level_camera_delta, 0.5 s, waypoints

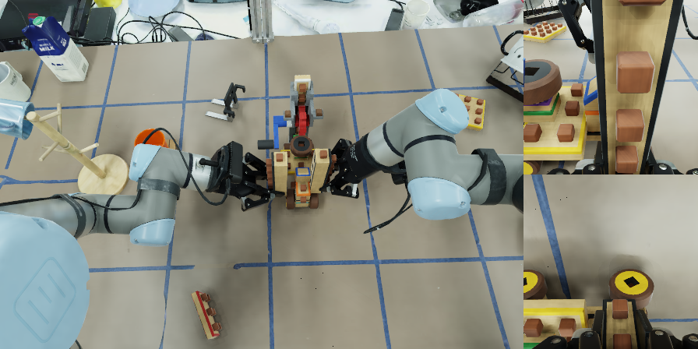R 107 712 306, -50 86 -1, 1 0 -100, 31. L 1 726 301, 87 49 2, 2 1 -100, 32. Camera 802, -5 91 42, 100 5 0

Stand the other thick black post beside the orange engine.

R500499500500499499469 L503500503500500500468
